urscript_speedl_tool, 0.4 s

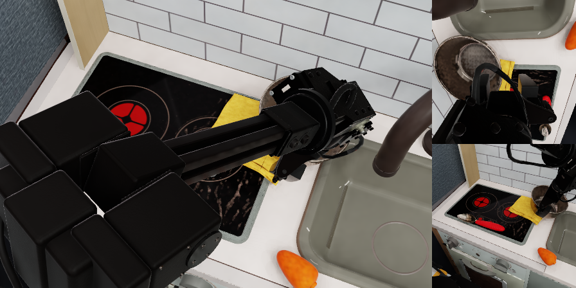R 84 528 313, -14 95 27, -45 18 -88, 38. Camera 610, 0 85 52, 100 0 0

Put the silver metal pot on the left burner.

speedl(in_tool([0.000, 0.000, 0.034, 0.00, 0.00, 0.00]), a=5)
rq_move(78)
